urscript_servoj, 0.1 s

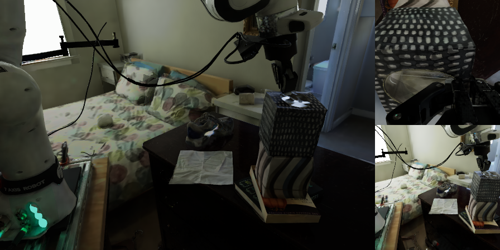R joints 33 14 -38 -113 11 138 8, 654 -37 302, 24 -2 -97, 29 96 5, 10. Camera 267 -551 525, 20 88 -44, 97 -25 -6
servoj([0.5742, 0.2366, -0.6604, -1.9803, 0.1921, 2.4152, 0.1321])
rq_move(226)

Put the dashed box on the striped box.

servoj([0.5736, 0.2452, -0.6607, -1.9698, 0.1940, 2.4104, 0.1275])
rq_move(255)
